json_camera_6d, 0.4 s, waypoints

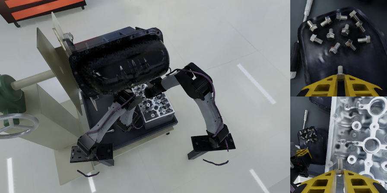R 20 -12 1085, -38 25 89, 84 -30 44, 8. L -150 176 1213, -24 -8 97, 91 -37 19, 8. Camera 1353, -2 -47 -88
{"right": {"position": [0.020, -0.012, 1.085], "rotation": [-0.379, -0.921, 0.092, 0.844, -0.304, 0.442], "gripper": 0.008}, "left": {"position": [-0.150, 0.176, 1.213], "rotation": [-0.343, -0.926, -0.159, 0.909, -0.370, 0.191], "gripper": 0.008}}

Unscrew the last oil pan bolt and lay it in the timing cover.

{"right": {"position": [0.020, -0.009, 1.090], "rotation": [-0.365, -0.924, 0.109, 0.854, -0.286, 0.434], "gripper": 0.000}, "left": {"position": [-0.150, 0.181, 1.215], "rotation": [-0.341, -0.929, -0.140, 0.911, -0.364, 0.195], "gripper": 0.000}}
